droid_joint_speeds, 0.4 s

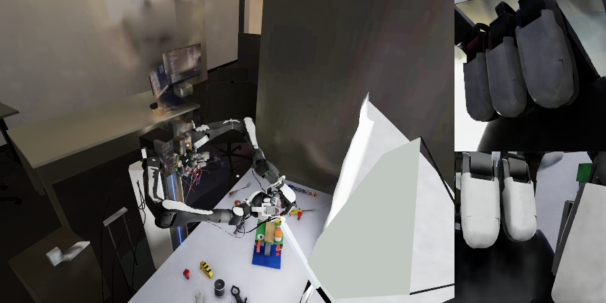R joints -18 -81 74 -87 34 -78, 509 68 204, 74 25 -63, 34 -94 3, 27, tips 34 101 75, 35 48 79, 22 77 10, 38 76 -3, 52 74 -17. L joints 17 -61 62 -123 -43 137, 495 128 139, 11 -78 -61, 90 34 -27, 14, tips 33 -88 72, 34 -47 74, 21 -71 12, 36 -70 -1, 51 -70 -13. Camera 782 -809 1092, -45 72 -53, 85 53 0

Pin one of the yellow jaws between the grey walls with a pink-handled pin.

[0.03, 0.01, -0.02, -0.04, -0.01, 0.05, 0.65, 0.000, 0.000, 0.000, 0.000, 0.000, 0.000, 0.000, 0.000, 0.000, 0.000, 0.000, 0.000, 0.000, 0.000, 0.000, -0.01, -0.04, 0.01, 0.00, -0.03, 0.00, 1.00, 0.000, 0.000, 0.000, 0.000, 0.000, 0.000, 0.000, 0.000, 0.000, 0.000, 0.000, 0.000, 0.000, 0.000, 0.000]
